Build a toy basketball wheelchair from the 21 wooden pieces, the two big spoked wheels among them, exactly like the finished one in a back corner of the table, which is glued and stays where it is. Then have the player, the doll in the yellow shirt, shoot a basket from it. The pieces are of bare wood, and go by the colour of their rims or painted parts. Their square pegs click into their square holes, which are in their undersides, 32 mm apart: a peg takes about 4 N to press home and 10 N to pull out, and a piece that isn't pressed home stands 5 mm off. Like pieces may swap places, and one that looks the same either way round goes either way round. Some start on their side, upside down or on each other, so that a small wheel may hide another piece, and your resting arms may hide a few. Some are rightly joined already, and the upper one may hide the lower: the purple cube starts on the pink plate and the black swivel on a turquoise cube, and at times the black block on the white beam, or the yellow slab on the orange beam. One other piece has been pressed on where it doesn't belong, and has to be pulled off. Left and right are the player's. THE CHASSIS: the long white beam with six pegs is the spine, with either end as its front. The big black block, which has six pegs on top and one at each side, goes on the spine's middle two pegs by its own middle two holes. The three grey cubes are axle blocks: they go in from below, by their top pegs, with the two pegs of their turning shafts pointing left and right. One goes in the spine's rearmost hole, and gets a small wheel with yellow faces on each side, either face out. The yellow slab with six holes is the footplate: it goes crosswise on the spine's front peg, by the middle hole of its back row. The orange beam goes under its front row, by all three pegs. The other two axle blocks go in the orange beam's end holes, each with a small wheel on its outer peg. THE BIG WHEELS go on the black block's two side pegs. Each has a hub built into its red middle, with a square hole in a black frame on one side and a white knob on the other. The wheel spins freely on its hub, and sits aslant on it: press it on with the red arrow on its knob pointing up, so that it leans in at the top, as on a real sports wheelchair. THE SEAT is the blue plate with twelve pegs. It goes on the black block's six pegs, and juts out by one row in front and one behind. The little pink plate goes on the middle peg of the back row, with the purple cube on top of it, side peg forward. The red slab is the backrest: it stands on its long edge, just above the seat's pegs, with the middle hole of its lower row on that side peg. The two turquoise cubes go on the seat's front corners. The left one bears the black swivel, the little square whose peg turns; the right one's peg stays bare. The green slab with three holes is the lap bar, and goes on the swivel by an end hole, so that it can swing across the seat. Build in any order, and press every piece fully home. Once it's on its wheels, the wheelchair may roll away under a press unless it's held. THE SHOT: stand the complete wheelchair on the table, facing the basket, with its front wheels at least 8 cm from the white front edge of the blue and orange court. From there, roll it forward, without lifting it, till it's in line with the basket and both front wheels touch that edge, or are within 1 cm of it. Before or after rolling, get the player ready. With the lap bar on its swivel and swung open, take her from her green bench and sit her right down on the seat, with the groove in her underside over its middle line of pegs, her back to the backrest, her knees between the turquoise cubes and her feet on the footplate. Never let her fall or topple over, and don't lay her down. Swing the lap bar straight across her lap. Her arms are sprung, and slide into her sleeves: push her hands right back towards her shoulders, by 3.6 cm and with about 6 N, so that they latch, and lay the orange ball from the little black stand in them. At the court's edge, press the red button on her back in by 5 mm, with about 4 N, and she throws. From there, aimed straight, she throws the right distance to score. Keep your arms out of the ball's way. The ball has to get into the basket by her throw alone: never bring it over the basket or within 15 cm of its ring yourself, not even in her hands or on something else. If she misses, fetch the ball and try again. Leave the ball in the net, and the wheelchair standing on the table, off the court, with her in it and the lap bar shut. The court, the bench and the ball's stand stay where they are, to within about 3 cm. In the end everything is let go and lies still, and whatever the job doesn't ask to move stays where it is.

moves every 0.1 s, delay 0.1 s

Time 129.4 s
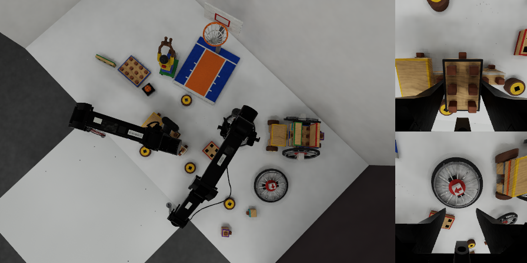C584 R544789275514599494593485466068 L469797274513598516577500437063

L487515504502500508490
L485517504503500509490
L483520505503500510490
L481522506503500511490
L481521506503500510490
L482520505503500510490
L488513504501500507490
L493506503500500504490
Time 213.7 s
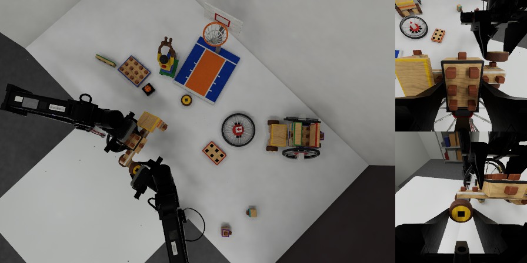C584 R440763243426557537551510586051 L440762267549578461448490415063

R501500504
R501499503
R501500503
R501500503
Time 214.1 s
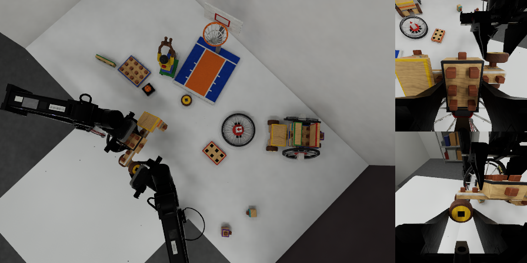C584 R440763243426557537550510586051 L440762267549578461448490415063

R501500503
R501500502
hold
R500499501
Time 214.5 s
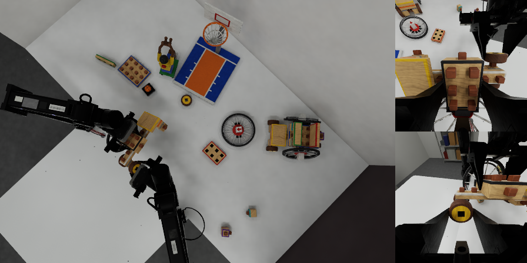C584 R440763243427557538551509585051 L440762267549578461448490415063

R499500501
R498501501
R498501501
R499502501
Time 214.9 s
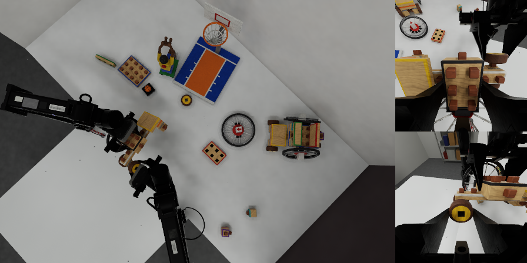C584 R440763244427557538551509585051 L440762267549578461448490415063

R499503501
R498504500
R497504500
R497504500
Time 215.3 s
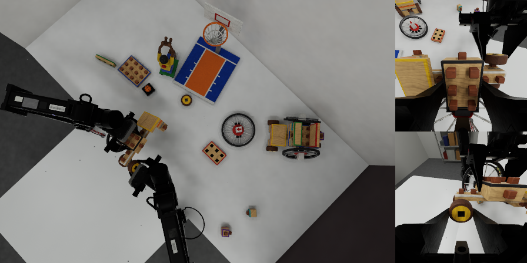C584 R439763244427557538552508585051 L439762267548578461448490415063

R498503500
R499503500 L501498500
R499503500 L501498500
R499503500 L501498500
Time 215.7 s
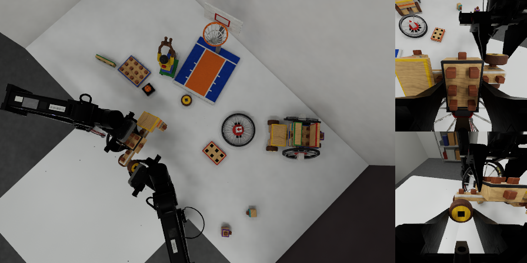C584 R439763245428557539552508585051 L439762267548579461448490415063

R499502499 L502498499
L502498499
L501498499
L501498499
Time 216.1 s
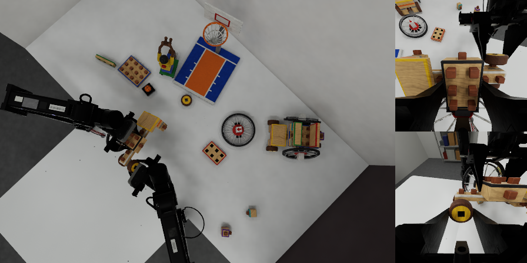C584 R439763245427557538552508585051 L439762267548579462447491415063

R503499498 L502498499
R506498496 L502498499
R505498497 L501498499
R502498498
R500500499 L496502501
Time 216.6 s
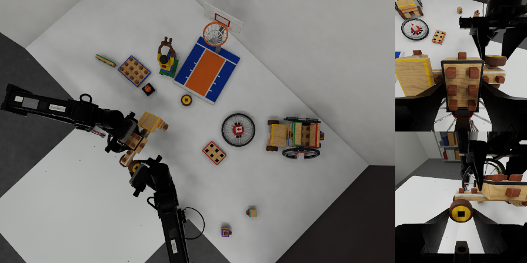C584 R440763244427557538552509585051 L441761267550577461448491415063

R499501500 L496503501
R500502500 L496503501
R501503500 L498502501
R501502498 L499502501
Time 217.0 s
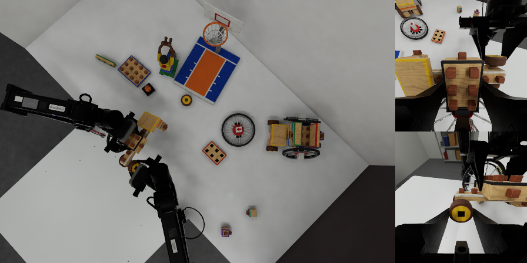C584 R439763244427557538551509586051 L440761267549578461448490415063

R500501497
R500500498
R500498499
R501498501
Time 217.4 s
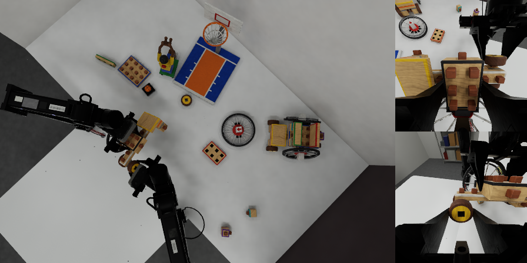C584 R439764244427557538551508585051 L439762267549578460447490416063

R502498502
R503499502
R503500501
R501500500
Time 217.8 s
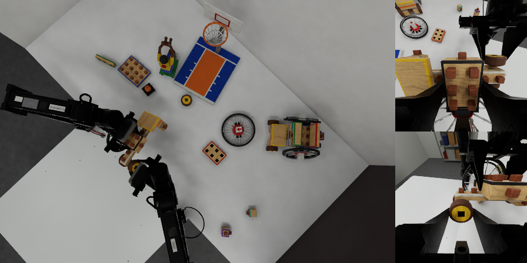C584 R439764245427557538552510585051 L440762267549578461448490415063

R498501499
R499500499
hold
hold
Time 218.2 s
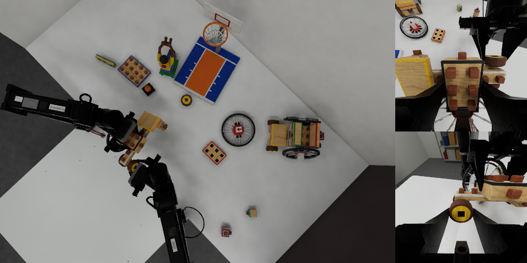C584 R439764245427557538551509585051 L440762267549578461448490415063

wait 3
R499503500 L507492498499500496490
R498505500 L512486497498500493490
R497507501499500500490 L516481497497500490490
R496506501 L519477497497499488490
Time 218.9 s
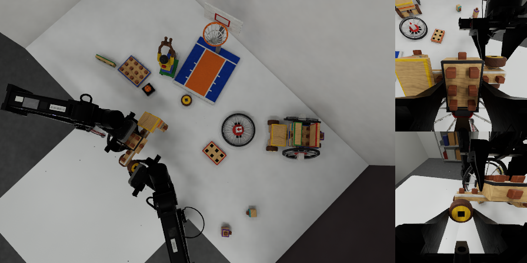C584 R438765245427557538552508585051 L440762267549578461446491416063

R496506501498499500490 L520475496496498487490
R497506499 L520474496496498487490
R496506498497498500490 L522472495495499486490
R495506498497498500490 L524470494494499485490
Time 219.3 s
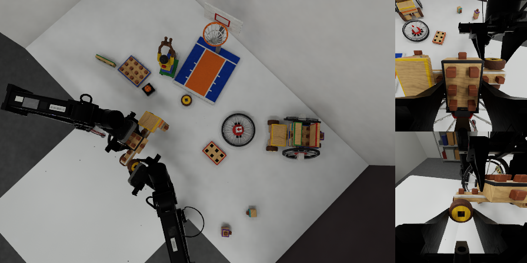C584 R438765245428557539553508585051 L441761267550577462446493416063

R495507498498498500490 L525468494493499484490
R495507498 L527465493493498483490
R495506498499499500490 L526465493492498483490
R495506497499501499490 L526465493492498484490
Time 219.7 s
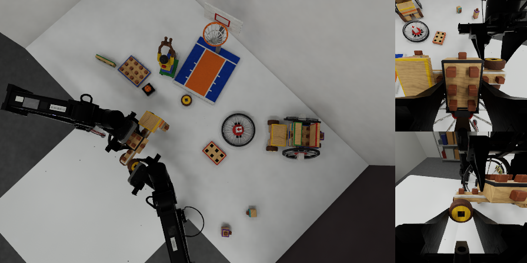C584 R438766246429558540553508584051 L441761267550578462445495416063

R495505497497499499490 L526465493492498484490
R496506498495497498490 L526466493492497484490
R496506498495495500490 L526466493492497484490
R496505497496494502490 L526466493491497484490
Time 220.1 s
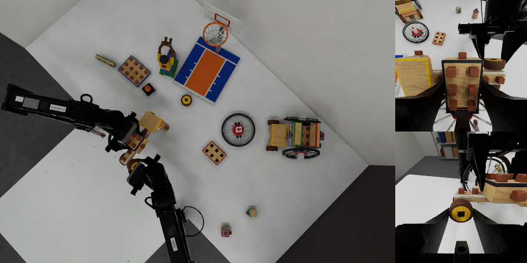C584 R438766246430560539554508584051 L441761267550578462445495417063

R494505496498494504490 L525466492491497484490
R493505495500495506490 L525466491491498484490
R493504495501497505490 L525466491491498484490
R493503495501499503490 L524466490491499484490
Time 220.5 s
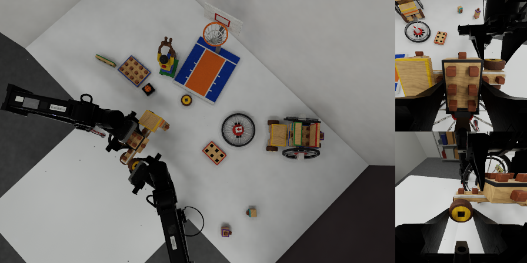C584 R439766246428557540553508584051 L442761268551578463446496416063

R494504495499500500490 L524466491491498484490
R494504496498500498490 L525466492491498484490
R495505497496498498490 L525467493492498485490
R496505497495495500490 L525467493492497485490
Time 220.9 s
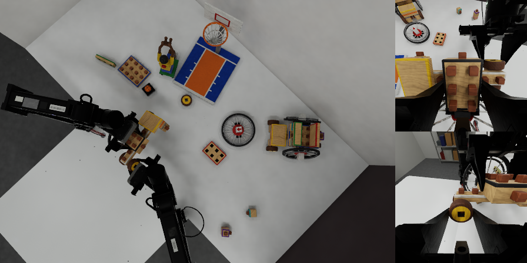C584 R438766246430558541555507583051 L441761267551577462445495417063

R496505497497495501490 L525467493492497485490
R495504497498496501490 L525467493492497485490
R495504496498497501490 L524467493491497485490
R495504496498497501490 L524467493491497485490
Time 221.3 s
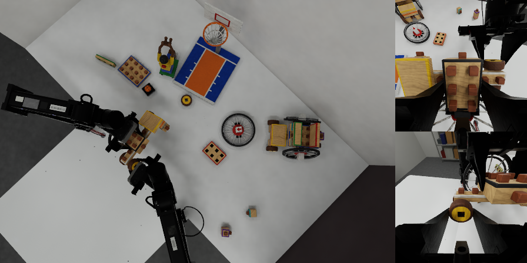C584 R438766246429558540554508584051 L442761267551577462445495417063

R495504496498497501490 L524467493491497485490
R495504496498497501490 L524467493491498485490
R495504496498497501490 L524467493491498485490
R495504496498497501490 L524467492492497485490
R495504496498497501490 L524467492492497485490
R499498496500497501490 L507487496494498496490
R502492495501497502490 L490506499496498506490
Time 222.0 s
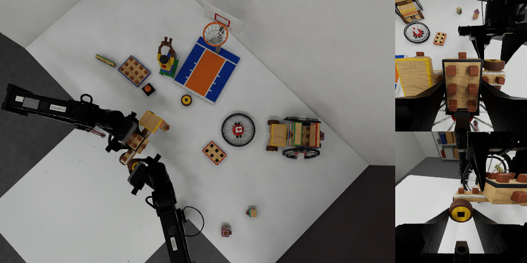C584 R438766246429558539553509584051 L442761267551577462446495416063

R502493495 L491505499497498505490
R501498497 L493505500499500504490
L494505501501501504490
L494505501501501503490
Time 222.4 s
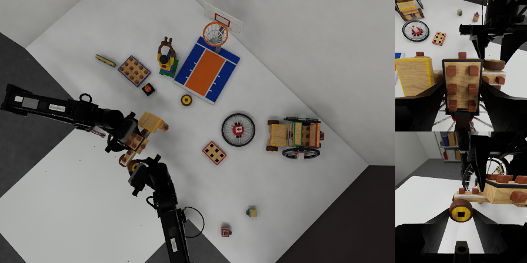C584 R438764245427557538552509585051 L441760266551576460448490415063

L494505502501501503490
L494504502501501503490
L494505502502501503490
L494505502502501503490
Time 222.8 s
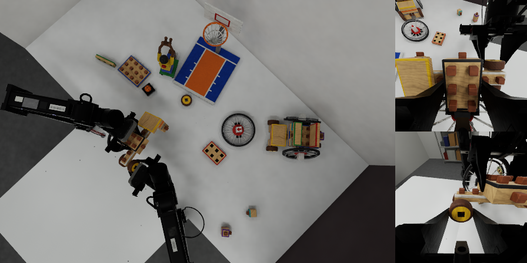C584 R438764245427557538551509586051 L441760266551576459448490415063

L495505502502500503490
R500500499500500500514 L495505502502500503490
R500500499500500500514 L494505502502501503490
R501500499500501500511 L495504502502500502490
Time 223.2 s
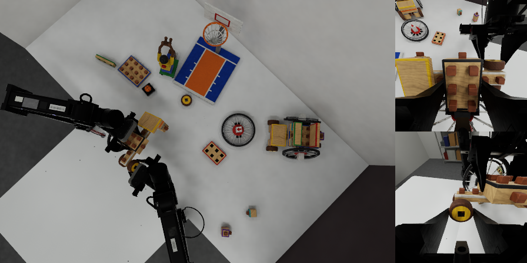C584 R439764244427557537551510585063 L439762267547579461448489416063

L503498499
R500499502 L506496498499500497490
R500500502 L504497499
L502498499
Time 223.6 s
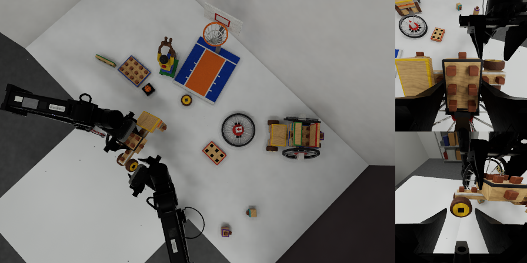C584 R439764244427557538551509585064 L439762267548579461447490415063

R505496498 L501498499
R511492495 L501498499
R516480490 L503498506499497500490
R518470487 L505497512499494500490
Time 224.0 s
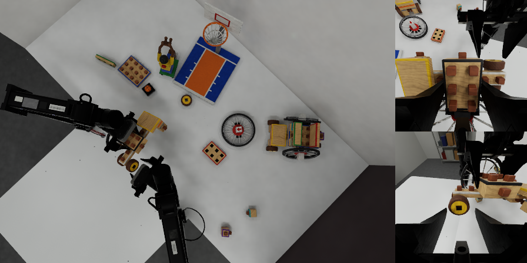C584 R442762244428557540554509584064 L440762267549578461448490415063

R512453490 L509494528500488500490
R504441493499497500500 L512492540501484500490
R505450508496501498500 L511491548502480500490
R509465521493506496500 L507492550502480500490
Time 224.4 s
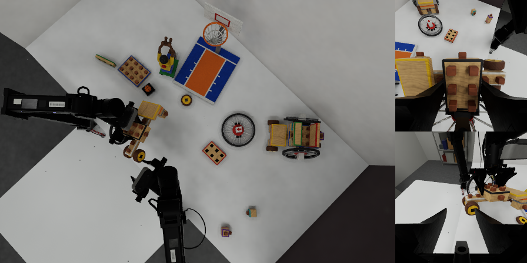C584 R447742243428556541553507584064 L444759279555577469463490408063

R517489543490513493500 L503493552501479501490
R523504558489518491500 L500494552501479501490
R528515565488520490500 L496499551501480501490
R530518564489520491500 L493503550501480501490
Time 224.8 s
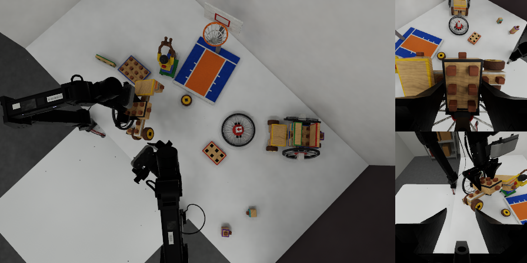C584 R454739265444570545570511571064 L445756302563577489494491401063

R531521561490519491505 L489507550500480501490
R532524560491519491505 L487509549500480500490
R535530557491519491500 L483510547500480500490
R537533555492519491500 L481509545501481500490
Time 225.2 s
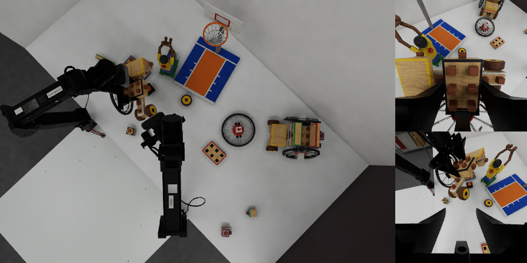C584 R465747287462579547584509553068 L441759319563578505519491402063

R538536551492519491500 L483507536500484500490
R539538549492519491500 L485506528500487500490
R539544543492519491500 L491504515500493500490
R538549538492518491500 L496502506500497500490
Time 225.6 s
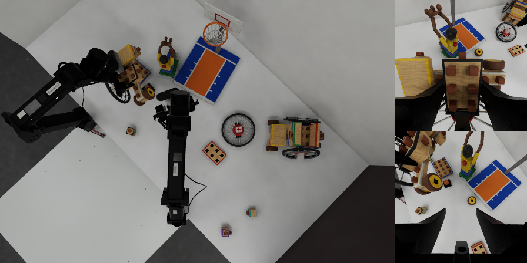C584 R481763309486588544596501528068 L434761333560578518539491408063

R527557526490512494500
R517565516487507497500
R507564507487503499500
R502561502488501500500
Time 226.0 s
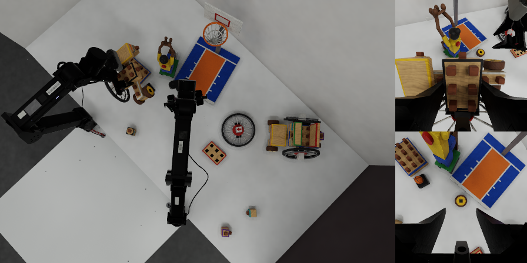C584 R488783316495594533598499517068 L434761333560578519539491408063

R500538501493500500500
R501521502
R501507502
R501505501
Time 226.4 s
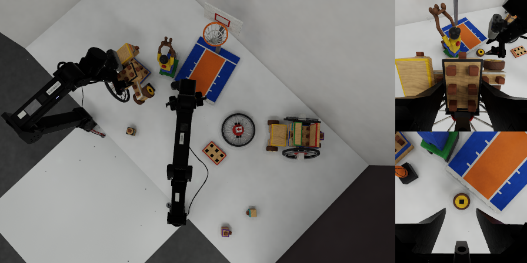C584 R488796317495596526598500517068 L434761333560578519540491409063

R501505499
R501505499
R501504499
R501503499
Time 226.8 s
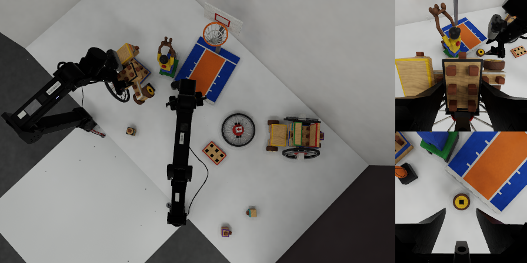C584 R488796317495596526598500517068 L434761333560578519540491409063

R501503499
R501503499
hold
hold
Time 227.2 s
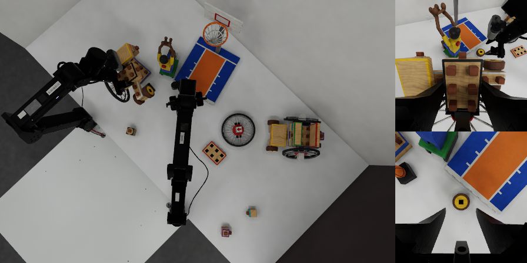C584 R488797316495597525599500517068 L434761333560578519540491409063

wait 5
R499514505
R499529509
R499530509
R499520508
R499509507
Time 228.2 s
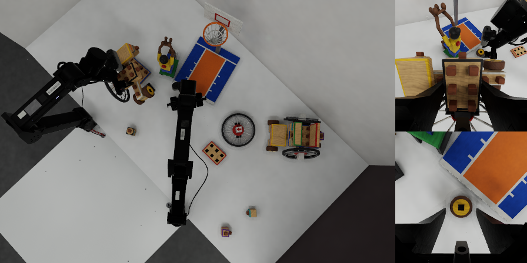C584 R488807318495597524599501517068 L434761333560578519540491409063

R499507505
R499504503
R499502502
R499500502
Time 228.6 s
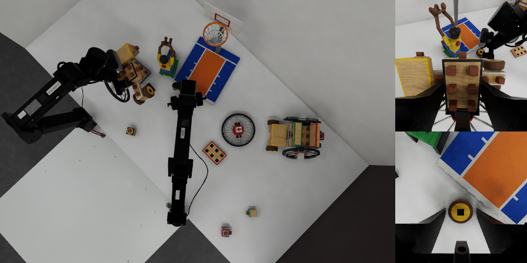C584 R488809319495597525599501517068 L434761333560578519540491409063

hold
hold
R499498501
R499498501
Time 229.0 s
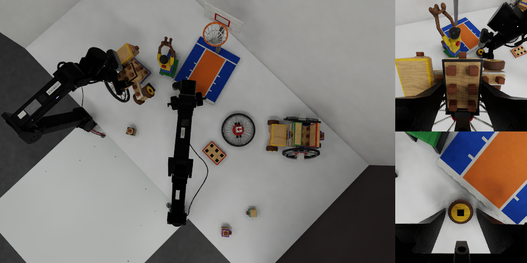C584 R488810320495597525599501517068 L434761333560578519540491409063

R499498501
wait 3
R500499501500500500460
R500499500500500500460
R500501499500500500460
R500502498499500500460
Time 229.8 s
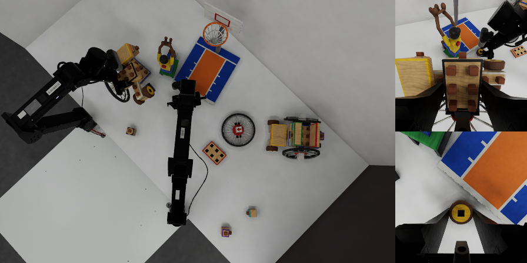C584 R488809320495597525598500517051 L434761333560578519540491409063

R500501499499500500460
R500501499499500500460
R500493500500501501490 L502494497500503501490
R499485500 L504488495501506501490
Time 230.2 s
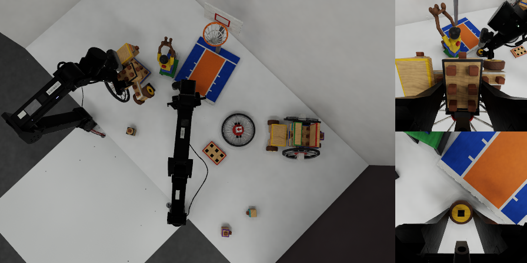C584 R488809320495597525599500517051 L434761333560578518539491409063

R495464496503506507490 L508476487502513502490
R491448492506510512490 L510468479502519502490
R485435489509515520490 L511474472502525502490
R482433488510518525490 L510486468501528503490
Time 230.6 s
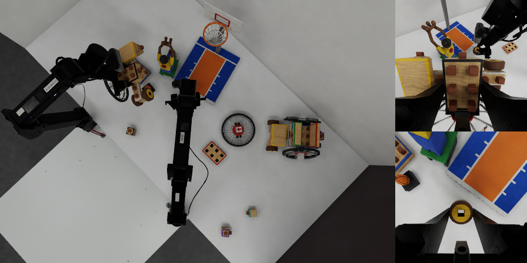C584 R485791318487593533599512507051 L438750328562578510520496402063

R480440495509519532490 L509498466501529503490
R479444506509520536490 L509504466501529502490
R480446509508518539490 L508513467502528501490
R480444508507516541490 L508520469501528500490
